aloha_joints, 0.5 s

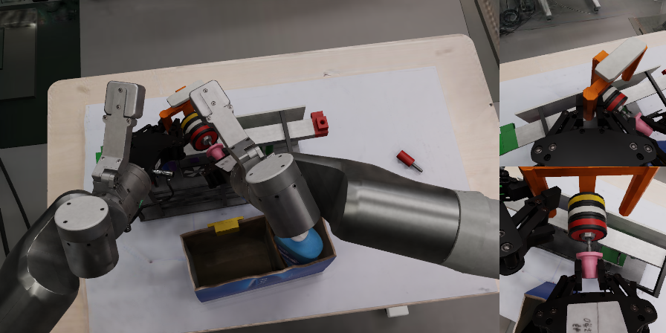R joints 81 33 -81 -107 130 38 -65, 484 -10 260, 55 27 -79, 44 -90 0, 18. L joints -41 32 41 -114 -93 46 55, 532 63 296, 78 -34 -53, -32 -94 14, 14. Camera 175 -16 1030, 35 -5 -93, -13 -99 0
[-0.715, 0.563, 0.715, -1.992, -1.620, 0.804, 0.957, 0.20, 1.409, 0.581, -1.417, -1.863, 2.262, 0.663, -1.131, 0.25]

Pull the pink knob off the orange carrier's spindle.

[-0.715, 0.563, 0.715, -1.992, -1.620, 0.804, 0.957, 0.00, 1.457, 0.613, -1.466, -1.904, 2.289, 0.624, -1.120, 0.00]
